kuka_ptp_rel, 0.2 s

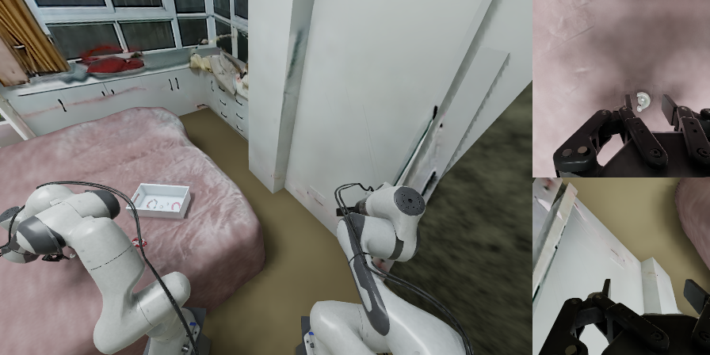R joints -3 -63 -6 -161 -4 127 -9, 349 -353 406, 48 -1 -88, -3 100 -3, 88. L joints 42 38 27 -104 -26 136 -1, 249 899 61, 1 -1 -100, -99 11 -1, 42. Camera -126 -31 1080, 69 2 -73, 6 -100 3

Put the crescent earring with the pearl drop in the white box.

L: PTP_REL {A1 0.25, A2 0.67, A3 -0.39, A4 0.05, A5 -0.23, A6 0.62, A7 0.50}
L: GRIP(42.0)
